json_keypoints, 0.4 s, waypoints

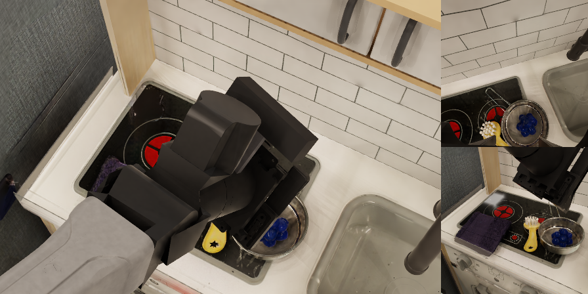R 357 -65 116, 66 -22 -72, -32 -95 -1, 57. Camera 84 -177 828, 40 21 -89, 48 -88 0
{"arm": {"points": [277.4, -39.3, 201.9, 369.3, -28.5, 116.2, 344.5, -101.8, 115.3]}}

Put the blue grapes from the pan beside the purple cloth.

{"arm": {"points": [281.3, -47.3, 167.3, 370.5, -43.9, 77.8, 337.9, -115.8, 77.5]}}
